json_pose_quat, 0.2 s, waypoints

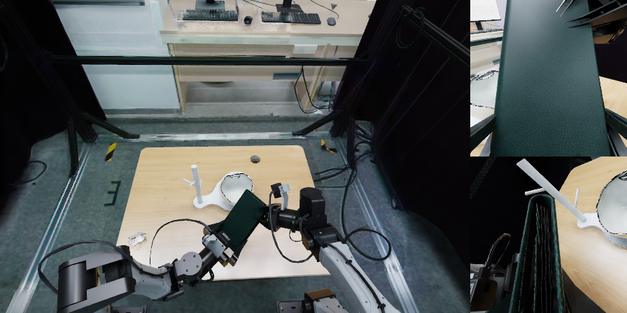R 258 -132 211, 37 87 -32, 52 -47 -71, 17. L 217 -68 145, 71 -70 -6, -71 -70 -6, 90. Camera -58 -45 885, 62 -4 -78, -3 -100 3
{"right": {"position": [0.258, -0.132, 0.211], "rotation": [0.496, -0.800, -0.130, -0.310], "gripper": 0.017}, "left": {"position": [0.217, -0.068, 0.145], "rotation": [0.243, 0.664, -0.298, 0.642], "gripper": 0.090}}

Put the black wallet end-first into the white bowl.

{"right": {"rotation": [0.497, -0.800, -0.130, -0.310], "gripper": 0.011}, "left": {"gripper": 0.078}}
